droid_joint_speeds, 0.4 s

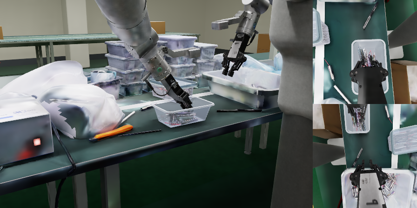R joints 105 44 -111 -115 67 45 30, 340 -40 131, 1 42 -91, 100 -4 0, 20. L joints -87 72 114 -110 -40 10 -47, 315 164 47, -2 -62 -79, -100 4 0, 20. Camera -383 718 315, 81 -52 -28, -54 -84 0

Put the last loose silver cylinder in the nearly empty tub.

[0.00, 0.00, 0.00, 0.00, 0.00, 0.00, 0.00, 0.71, -0.33, 0.06, -0.18, 0.10, -0.14, 0.50, -0.32, 0.71]
